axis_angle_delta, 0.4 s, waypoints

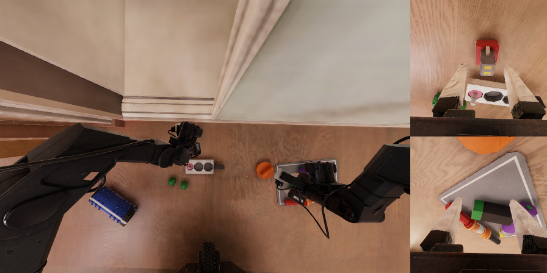R 139 -355 86, -17 -10 -98, 85 -52 -10, 63. L 290 79 63, 0 0 -100, 14 -99 0, 45. Camera 357 7 605, -3 0 -100, -1 -100 0

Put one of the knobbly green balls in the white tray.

right position: -0.2 5.6 0.4; rotation: 0.86 -0.19 0.48 1.1; gripper: 6.2
left position: -0.1 0.0 -1.5; rotation: -0.47 -0.88 -0.04 0.7; gripper: 0.1
